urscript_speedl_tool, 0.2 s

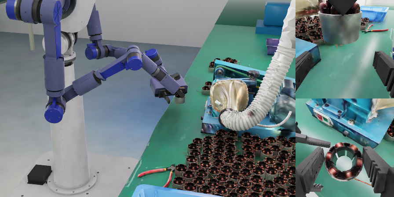R 130 681 1612, 66 70 27, 37 0 -93, 40. L 119 731 1652, 25 20 -95, -97 0 -26, 60. Base. Camera 842, 0 40 92, 100 0 0

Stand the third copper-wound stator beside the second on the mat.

speedl(in_tool([-0.008, 0.002, 0.005, 0.00, -0.02, 0.00]), a=5) # right
rq_move(255) # right
speedl(in_tool([0.000, 0.000, 0.000, 0.00, 0.00, 0.00]), a=5) # left
rq_move(67) # left
set_base([0.000, 0.000, 0.00])
